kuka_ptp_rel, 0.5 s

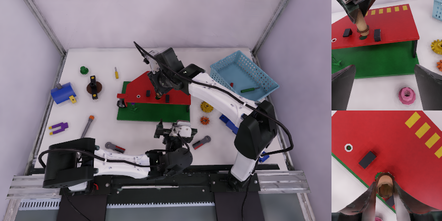R joints 40 105 93 -35 -1 -2, 365 4 184, 51 45 -73, 67 -74 1, 23. L joints -84 103 53 36 -80 -6, 204 -51 178, 100 -7 -3, -7 -99 -13, 85. Camera -89 -10 837, 47 -2 -88, -2 -100 1

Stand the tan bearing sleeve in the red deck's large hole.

R: PTP_REL {A1 -0.06, A2 -0.05, A3 -0.31, A4 0.49, A5 -0.05, A6 0.00}
R: GRIP(0.0)
L: PTP_REL {A1 0.00, A2 0.01, A3 0.00, A4 0.00, A5 0.00, A6 -0.08}
